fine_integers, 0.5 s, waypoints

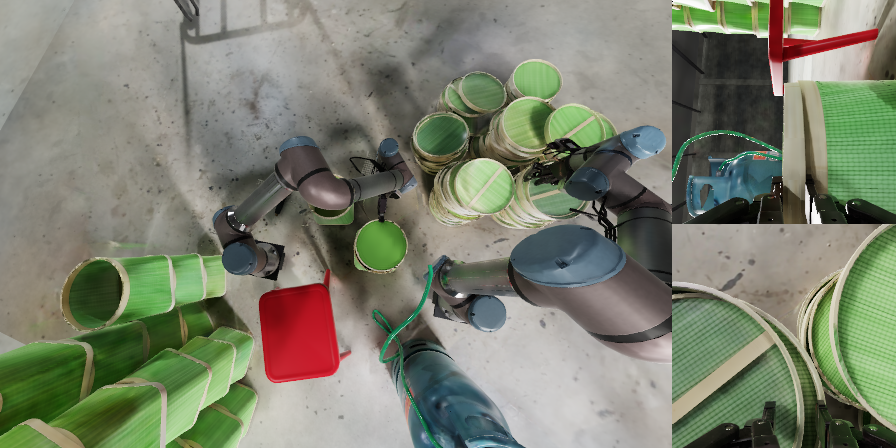R 504 -587 288, 7 6 -100, 21 98 7, 35. L 273 -66 187, -99 -11 0, 0 0 -100, 19. Camera 82 1 1137, 14 13 -98, 20 -98 -10
50397,-58682,28820,3227,30644,1029,3541,27282,-6647,18711,-11539,-12949,12870,1871

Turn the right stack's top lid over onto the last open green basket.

50493,-58568,28203,3228,30655,1119,0,28882,-6539,18635,-11498,-12922,12879,4676
